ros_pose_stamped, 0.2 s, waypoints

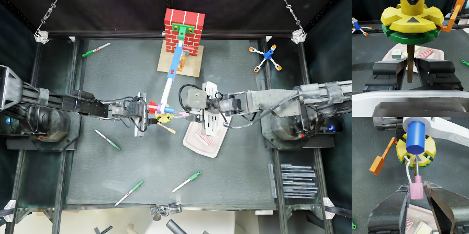R -2 -50 238, 6 70 -71, 100 -7 2, 15. L 12 15 141, -3 -96 -27, -100 5 -4, 10. Camera -165 -10 877, 23 -1 -97, -1 -100 1
right_pose: {position: {x: -0.0023, y: -0.0499, z: 0.2376}, orientation: {x: -0.674, y: -0.634, z: -0.282, w: 0.252}}
right_gripper: {position: 0.0152}
left_pose: {position: {x: 0.0120, y: 0.0145, z: 0.1407}, orientation: {x: 0.542, y: -0.584, z: 0.428, w: 0.427}}
left_gripper: {position: 0.0097}

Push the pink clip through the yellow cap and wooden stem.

right_pose: {position: {x: -0.0022, y: -0.0401, z: 0.2461}, orientation: {x: -0.668, y: -0.658, z: -0.259, w: 0.232}}
right_gripper: {position: 0.0000}
left_pose: {position: {x: 0.0155, y: 0.0126, z: 0.1424}, orientation: {x: 0.545, y: -0.578, z: 0.432, w: 0.426}}
left_gripper: {position: 0.0000}
